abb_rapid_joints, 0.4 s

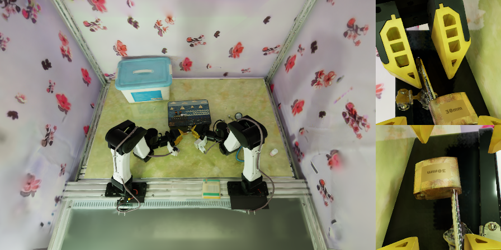R joints 26 117 27 74 -39 -96, 312 -38 50, 40 89 -22, 16 17 97, 25. L joints -31 114 21 79 34 95, 279 29 57, 40 -89 -21, -14 17 -98, 40. Camera -165 -3 950, 50 -1 -87, -1 -100 0
T_ROB_R: MoveAbsJ [25.8,116.7,26.6,73.5,-38.9,-96.3], vmax, fine, tool0;
T_ROB_R: g_MoveTo 24.8;
T_ROB_L: MoveAbsJ [-30.8,113.8,20.6,78.8,34.3,94.9], vmax, fine, tool0;
T_ROB_L: g_MoveTo 39.8;

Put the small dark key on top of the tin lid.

T_ROB_R: MoveAbsJ [26.1,115.8,26.7,73.1,-39.0,-96.3], vmax, fine, tool0;
T_ROB_R: g_MoveTo 34.0;
T_ROB_L: MoveAbsJ [-33.9,114.6,21.9,78.8,30.1,94.3], vmax, fine, tool0;
T_ROB_L: g_MoveTo 40.7;
